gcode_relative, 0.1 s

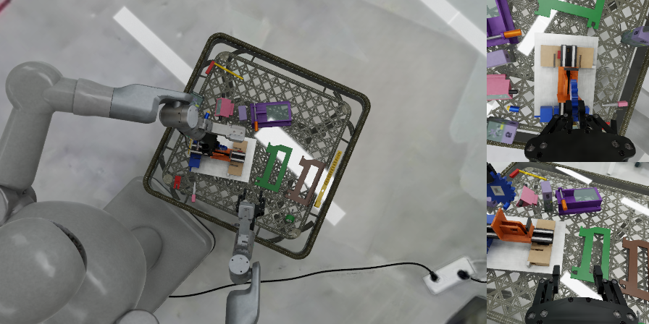R 456 -190 147, 71 49 -51, 60 -79 9, 44. L 482 2 189, 11 -33 -94, -79 -60 12, 8. Camera 414 -191 1491, 7 7 -99, 71 -70 0

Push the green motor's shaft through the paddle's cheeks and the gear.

T1 G91 G1 X-0.3 Y-7.9 Z-4.4 A0.1 B0.4 C-0.8 S43.0
T2 G91 G1 X0.8 Y-1.4 Z-2.6 A1.7 B-0.5 C-0.6 S0.0
